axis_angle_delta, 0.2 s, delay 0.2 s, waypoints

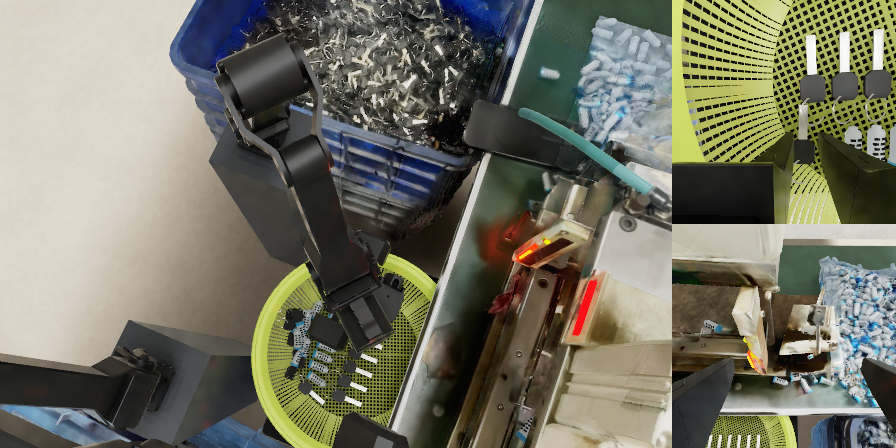R 350 -202 287, 77 0 -63, 1 -100 0, 86. L 236 31 -79, 16 1 -99, -6 -100 -2, 17. Camera 244 -73 767, -10 24 -97, 93 38 0

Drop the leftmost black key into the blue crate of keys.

right position: 0.0 0.0 0.0
left position: 0.3 -0.1 -0.7; rotation: -0.03 0.98 0.19 2.3; gripper: 1.7
